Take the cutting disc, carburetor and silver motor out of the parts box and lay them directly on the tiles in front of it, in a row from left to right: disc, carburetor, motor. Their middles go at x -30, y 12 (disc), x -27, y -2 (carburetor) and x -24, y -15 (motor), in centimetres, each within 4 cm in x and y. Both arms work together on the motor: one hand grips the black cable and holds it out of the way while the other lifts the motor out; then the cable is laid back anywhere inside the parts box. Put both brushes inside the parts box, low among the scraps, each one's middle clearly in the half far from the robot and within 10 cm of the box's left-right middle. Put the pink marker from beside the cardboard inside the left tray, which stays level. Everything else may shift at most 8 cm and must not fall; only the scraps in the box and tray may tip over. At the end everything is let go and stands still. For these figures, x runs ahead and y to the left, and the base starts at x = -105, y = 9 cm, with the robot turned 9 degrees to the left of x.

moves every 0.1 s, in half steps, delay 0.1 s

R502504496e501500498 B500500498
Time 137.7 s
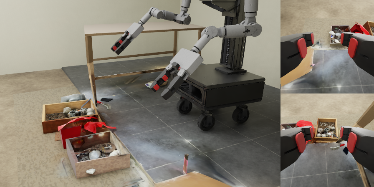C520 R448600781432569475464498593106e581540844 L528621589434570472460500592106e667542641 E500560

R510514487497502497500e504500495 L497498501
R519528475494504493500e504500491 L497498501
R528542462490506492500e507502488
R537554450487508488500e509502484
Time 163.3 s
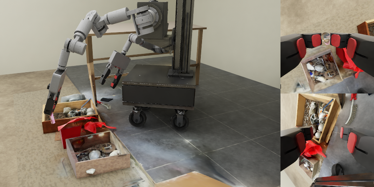C520 R429671775454587481564547560106e535604826 L362664610466594499497500600002e427527665 E500560

B520498485
B520499485
B521499486
B521499486
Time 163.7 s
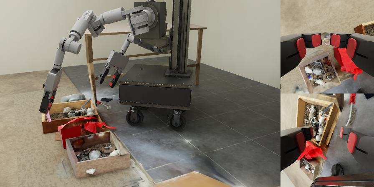C520 R425671779453587482566547559106e533604828 L353664616466594500500500600002e420527670 E500560

B521498486
B521498485
B520498485
B520498485
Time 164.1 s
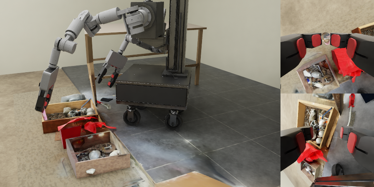C520 R421671783453587484567547557106e530604829 L345664622466594501502500600002e414527674 E500560

B520498486
B520498486
B520498486
B521499485
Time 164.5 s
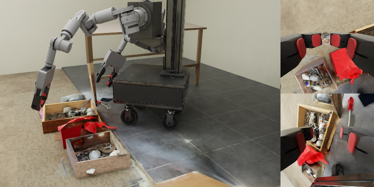C520 R417671787452587485569547555106e527604830 L338664628466594502505500600002e407527678 E500560

B521499485
B521499485
B521498485
B520498486
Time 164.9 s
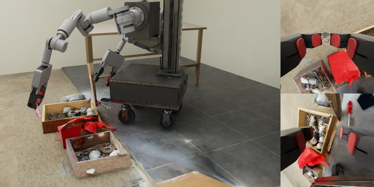C520 R413671791452587486570547553106e525604832 L330664634466594503507500600002e401527683 E500560

B520498486
B520498486
B520499485
B521499485
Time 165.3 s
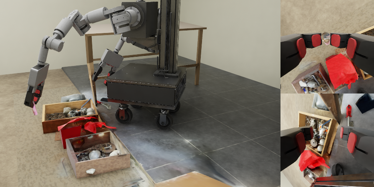C520 R410671796452587487571547552106e522604833 L322664641466594504510500600002e394527688 E500560

B516499489
B511499493
B506499496
hold
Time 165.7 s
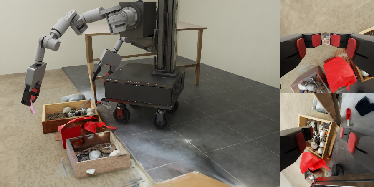C520 R407671799451587488572547550106e520604835 L316664646466594504512500599002e390527691 E500560

hold
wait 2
L498502501e500502500
L489506497499500503498e499504496
L475510494497500505498e497504491
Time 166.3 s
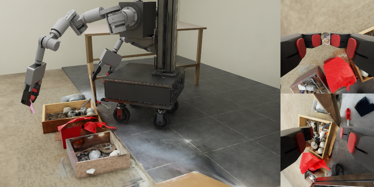C520 R407671799451587488572547550106e520604835 L315664647465594504512500599002e389527691 E500560

L461514490496500508498e495508485
L452518489497500509498e493512479
L442520483496498512498e491512473
L433518476496496514498e490514470
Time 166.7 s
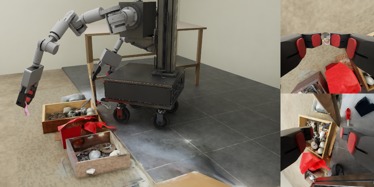C520 R407671799451587488572547550106e520604835 L306667644460591502512504599002e388529688 E500560

L427516470495494516498e491516465
L424516462495490516498e492518463
L425510451495484516498e491518459
L429506444495482516498e492518456
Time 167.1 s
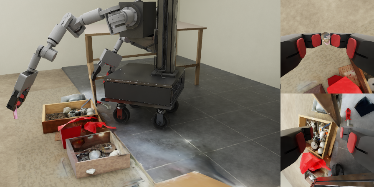C520 R407671799451587488572547550106e520604835 L290670638449586496505508600002e386532680 E500560

L435504431494478515498e493520454
L444500420494474513498e496520451
L459498408495470510498e498520450
L475496399496466508498e500520449
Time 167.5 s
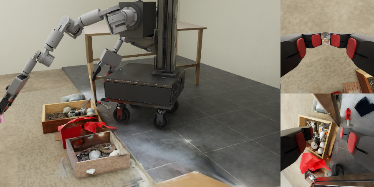C520 R407671799451587488572547550106e520604835 L277670623442580483487512599002e385536670 E500560

L492498393497462505498e501520447
L511500393500460500498e503520446
L529498398503460497498e506520448
L546502405511460494498e508516449
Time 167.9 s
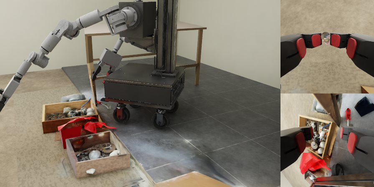C520 R407671799451587488572547550106e520604835 L276669601447578467461512591002e385541659 E500559

L558504415512462492498e510518448
L568504431516462491498e512518448
L570500445520466489498e513518451
L570496462522470489498e514518453
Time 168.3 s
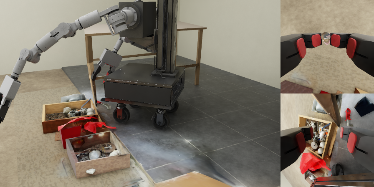C520 R407671800451587488572547550106e520604835 L288670585462584462437507578002e388544648 E500559

L570494477524472490498e515516457
L568488490527476491498e513508458
L558478497527482491498e513506458
L548470505528486495498e515510457
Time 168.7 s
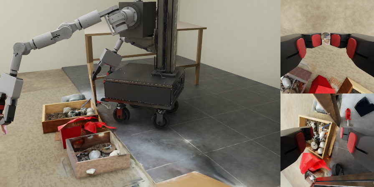C520 R407671800451587488572547550106e520604835 L303668582475593473424498565002e391547639 E500559

L541466516528488497498e517514456
L534462520525492498498e516512461
L530462521523496501498e516508472
L527460518522498501498e513504477
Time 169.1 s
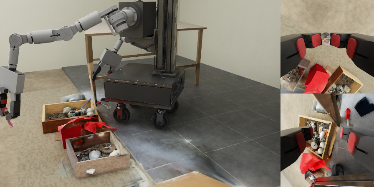C520 R407671800451587488572547550106e520604835 L311660585478597490419487557002e394548631 E500559

L522462514518498503498e512504479
L513464513514500504498e509508489
L515472508509500503498e508506491
L509478508508500504498e504506494
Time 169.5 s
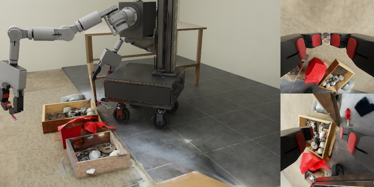C520 R407671800451587488572547550106e520604835 L315652587476597501419479555002e397548627 E500559

L507488502e504500492
L502496499e502496493
hold
hold
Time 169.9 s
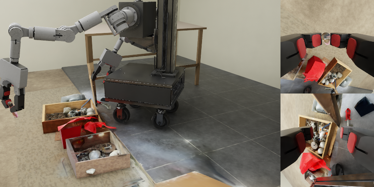C520 R407671800451587488572547550106e520603835 L316649588474597504419476554002e397549627 E500559

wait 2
L504506501e501498497
L516520505501504497498e505510496
Re497510497 L533538510502508493498e509526491
R500506500 L548560511502510493498e520546489
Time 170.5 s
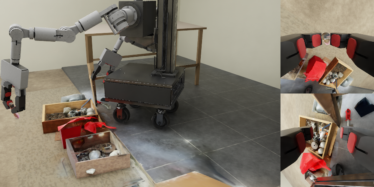C520 R407671800451587489573547550106e520602835 L318652589476597505420477555002e399551626 E500560

R500506500 L566574516503512491498e528558489
L582584519504516488498e537560484
L599590524506520485498e546566480
L615592529508522485498e558570477
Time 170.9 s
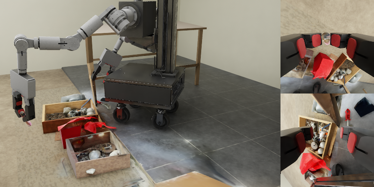C520 R407671800451587489573547550106e521603835 L333668593484598510425481563002e406563623 E500559

L629592533508524485498e568568475
L643586536509526482498e576558475
L652576540511526482498e576546470
L661566541513526481498e581538471
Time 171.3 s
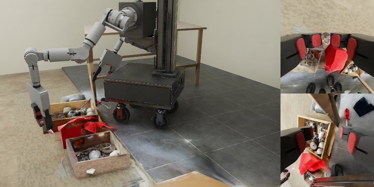C520 R408672801452587489573547550106e520604835 L360686600498598517436485575002e420576618 E500559

L662554543515526482498e581528471
L658540542515526482498e577518472
L649528541513522483498e570512475
L633518538514518485498e563506479
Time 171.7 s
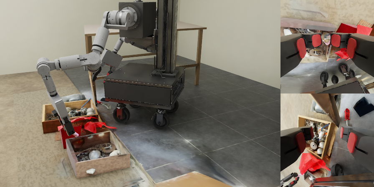C520 R408672800452587489573547550106e520604835 L394696609515595527449484585002e436582612 E500559

L614510531513516487498e549500483
L584504523509512491498e536498488
L549502513506506494498e519498494
L518500504e506498500
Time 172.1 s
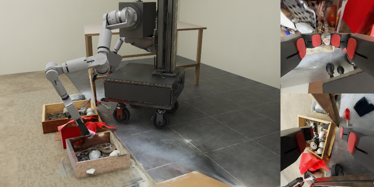C520 R407672800452587489573547550106e520604835 L415698615526591532456481588002e446583608 E500559

hold
hold
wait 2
L503514501
L503526503
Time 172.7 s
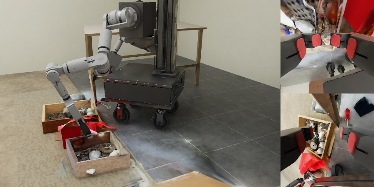C520 R407672800452587489573547550106e520604835 L416698616526591533457481588002e447583608 E500559

L504528505
L506528504
L503528503
L503528503
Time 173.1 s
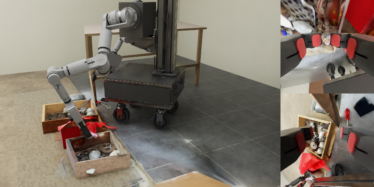C520 R407672800452587489573547550106e520604835 L417703616526591533457481588002e447584609 E500559

L503528503
L503520503
L503518503
L503524503
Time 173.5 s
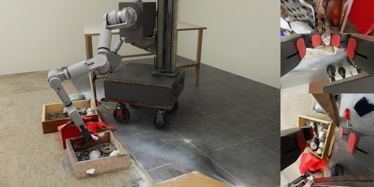C520 R407672800452587489573547550106e520604835 L418708617526591533457481588002e446585610 E500559

L503528503
L503528503
L504528505
L504528505
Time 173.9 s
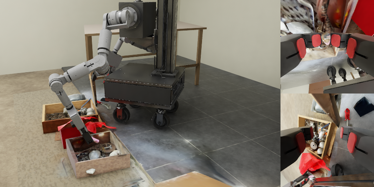C520 R407672800452587489573547550106e520604835 L419714618526591533457481588002e444586612 E500559

L503528503
L501520502
L501518502
L501520502
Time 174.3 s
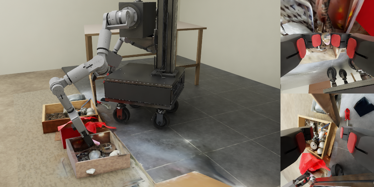C520 R407672800452587489573547550106e520604835 L419719619526591533457480588002e442587613 E500559

L500520500
L496518499
L500500500500500500498 B500500500
hold
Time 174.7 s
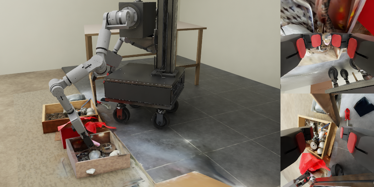C520 R407672800452587489573547550106e520604835 L420720618527591533460479589002e440586614 E500559

L502502499
L501500497
L499498498
hold
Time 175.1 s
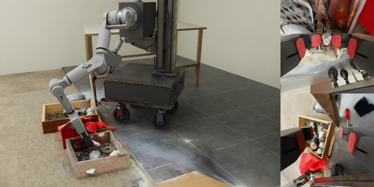C520 R407672800452587489573547550106e520604835 L420720618526591533459480589002e441587614 E500559

hold
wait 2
L500500500500500500516
L500500500500500500516
L500500500500500500515
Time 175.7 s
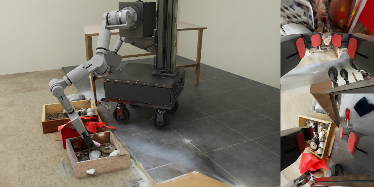C520 R407672800452587489573547550106e520604835 L420720618527591533459480589013e441587614 E500559

L501502502500500500506
L500502500500500500512
L500500500500500500509
hold
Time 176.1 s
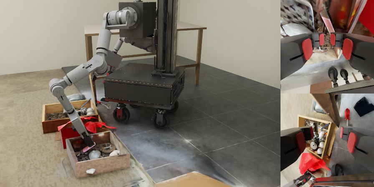C520 R407672800452587489573547550106e520604835 L420720618527591533459480589025e441587614 E500559

hold
L500502500500500500507
L500502500500500500509
L500502500500500500507
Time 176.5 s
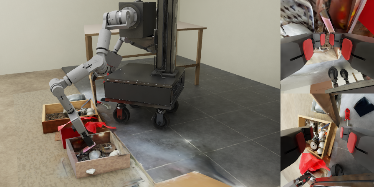C520 R407672800452587489573547550106e520604835 L420720618527591533459480589022e441587614 E500559

L500500500500500500508
L500500500500500500511
L500502500500500500509
L500502500500500500507
